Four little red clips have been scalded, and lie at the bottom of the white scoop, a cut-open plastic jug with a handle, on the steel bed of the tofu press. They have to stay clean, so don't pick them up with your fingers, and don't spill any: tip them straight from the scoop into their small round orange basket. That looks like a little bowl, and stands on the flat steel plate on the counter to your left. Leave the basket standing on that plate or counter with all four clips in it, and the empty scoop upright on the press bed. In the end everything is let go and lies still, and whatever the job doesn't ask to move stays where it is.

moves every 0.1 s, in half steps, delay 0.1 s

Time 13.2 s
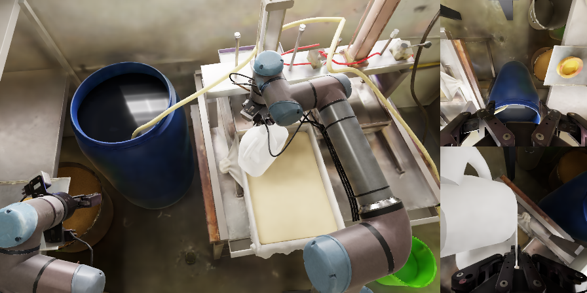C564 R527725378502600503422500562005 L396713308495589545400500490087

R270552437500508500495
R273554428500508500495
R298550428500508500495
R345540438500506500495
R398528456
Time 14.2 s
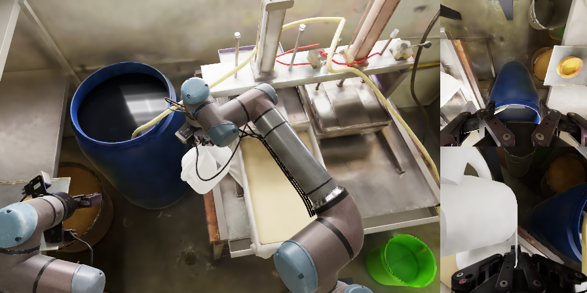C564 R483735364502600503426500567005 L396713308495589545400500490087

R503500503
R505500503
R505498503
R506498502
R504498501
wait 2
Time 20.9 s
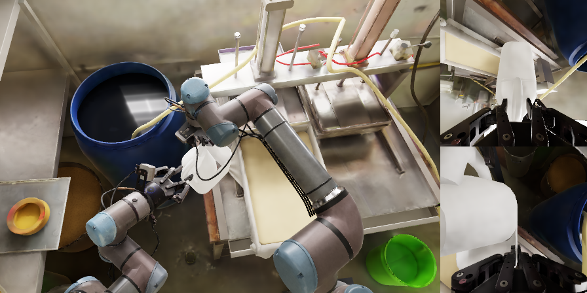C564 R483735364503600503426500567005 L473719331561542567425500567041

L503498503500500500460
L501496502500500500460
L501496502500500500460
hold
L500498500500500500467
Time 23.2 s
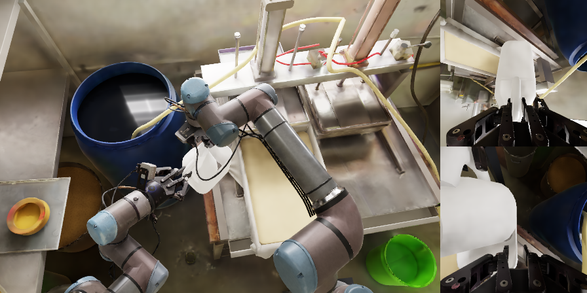C564 R483735365503600503426500567032 L473719332561542567425500567021

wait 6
R504478499
R511456499
R530418497
R549386496
R569364496
R584350493502500499500
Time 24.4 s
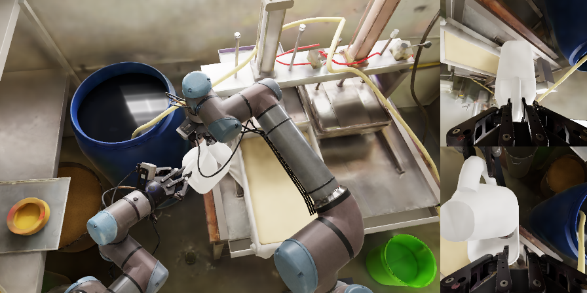C564 R486727364503600502426500567032 L473719332561542567425500567021

R597346494510496492500
R578382496510496492500
R584382495518492488500
R590380497525488482500
R600370495535484478500
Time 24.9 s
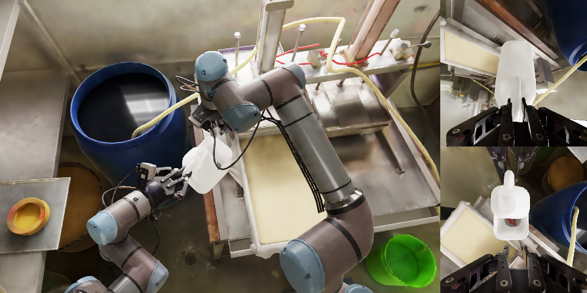C564 R498707364506600507424500565032 L473719332561542567425500567021

R611360496540482473500
R615356495545480471500
R617356494546480469500
R590390495535484476500
R593388493533486476500
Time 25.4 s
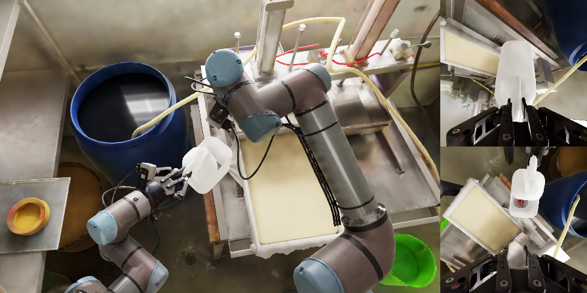C564 R514687364517594528418498558032 L473719332561542567425500567021

R595386494533486478500
R605376495533486476500
R616368493533484476500
R621362495533486478500
R595394494525490484500
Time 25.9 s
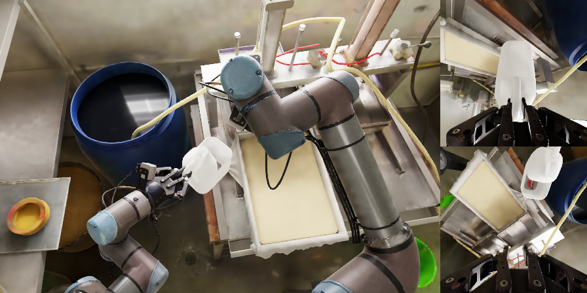C564 R529669363525585546414498550032 L473719332561542567425500567021

R597394494521492485500
R599390493518492486500
R609380494516492488500
R618370492515494490500
R608380491512496493500
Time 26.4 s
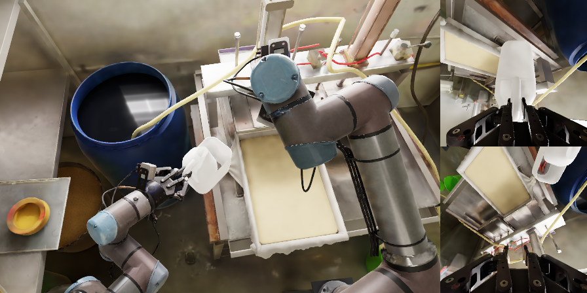C564 R544652362529577556411500546032 L473719332561542567425500567021

R595396492507498496500
R568426493
R543454495
R524474496
R511490499
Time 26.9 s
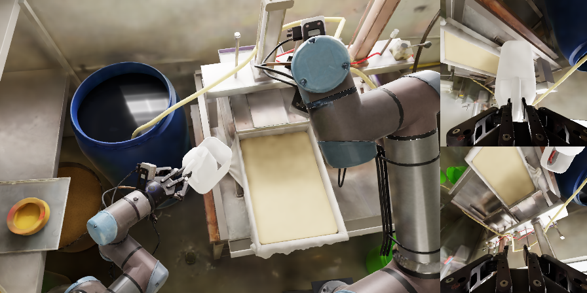C564 R556637361530574560411500545032 L473719332561542567425500567021

R506496500
hold
hold
hold
hold
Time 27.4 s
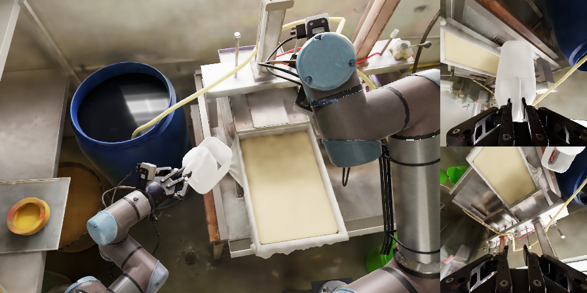C564 R558636361530574560411500545032 L473719332561542567425500567021

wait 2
L493500502500498500490
L473504509497490497490
L443508520490478491490
L404514533483464485490
L363518542477448477490
L324524547473434470490
L285530547468420463490
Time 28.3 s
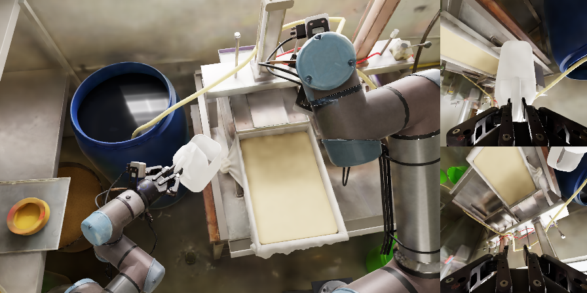C564 R558637361530574560411500545032 L463721335553543573417508556021

L252534538466408456490
L225538525466398448490
L282528513476420458490
L267530497477414455490
L253532478480408451490
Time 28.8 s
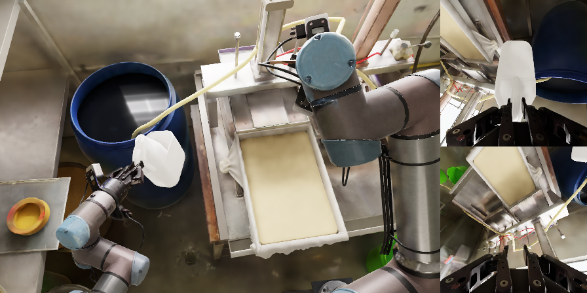C564 R558637361530574560411500545032 L428726341528548584407534511021

L224536458482396443490
L279530460487414455490
L269532441490408452490
L267532420495404449490
L254536398498396446490
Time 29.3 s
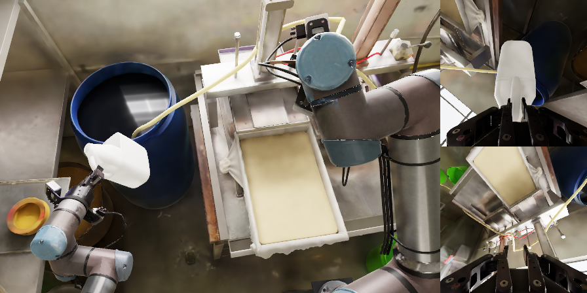C564 R558637361530574560411500545032 L392730336499552586424555466021

L306528414501418457490
L310528398503416457490
L320526389507418458490
L322528376509414459490
L331526373511416459490
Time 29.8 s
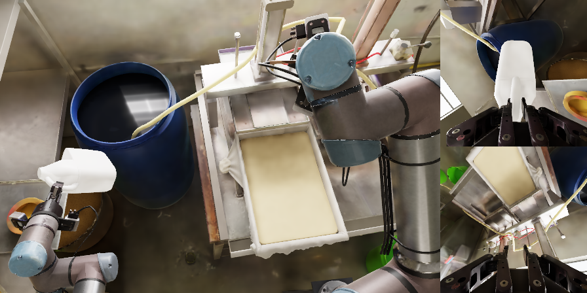C564 R558637361530574560411500545032 L361735322473555579462570439021

L354524379511424466490
L383520395510438472490
L416514420508454479490
L448508447506470487490
L469504469502482492490
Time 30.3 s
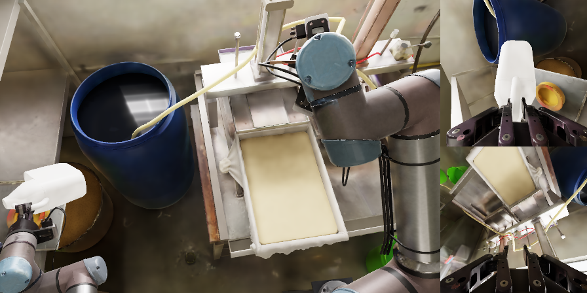C564 R558637361530574560411500545032 L340738306456557569498576435021

L484502483501490496490
L492502492
L497500495
hold
hold
